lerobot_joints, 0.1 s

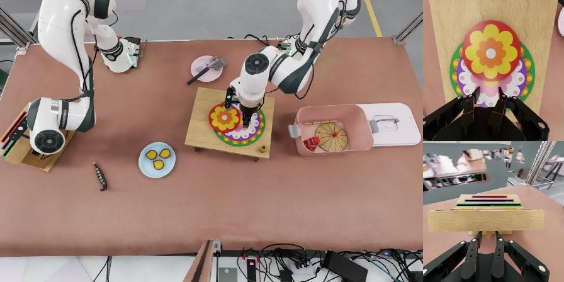R joints 48 35 -56 -106 -15 111 114, 555 -690 224, -28 -67 -68, -92 38 0, 36. L joints -27 13 -12 -118 9 130 55, 465 167 194, 4 3 -100, -98 18 -4, 51. Camera 869 35 1046, -34 -2 -94, 0 100 -2
{"right_j1.pos": 48.4, "right_j2.pos": 35.4, "right_j3.pos": -56.2, "right_j4.pos": -105.7, "right_j5.pos": -15.3, "right_j6.pos": 111.0, "right_j7.pos": 113.9, "right_grip.pos": 41, "left_j1.pos": -27.2, "left_j2.pos": 12.7, "left_j3.pos": -12.4, "left_j4.pos": -117.6, "left_j5.pos": 8.9, "left_j6.pos": 130.4, "left_j7.pos": 55.2, "left_grip.pos": 57}

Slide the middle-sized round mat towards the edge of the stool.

{"right_j1.pos": 48.4, "right_j2.pos": 35.4, "right_j3.pos": -56.2, "right_j4.pos": -105.7, "right_j5.pos": -15.3, "right_j6.pos": 111.0, "right_j7.pos": 113.9, "right_grip.pos": 41, "left_j1.pos": -23.8, "left_j2.pos": 9.3, "left_j3.pos": -12.1, "left_j4.pos": -120.4, "left_j5.pos": 6.7, "left_j6.pos": 128.8, "left_j7.pos": 60.5, "left_grip.pos": 56}
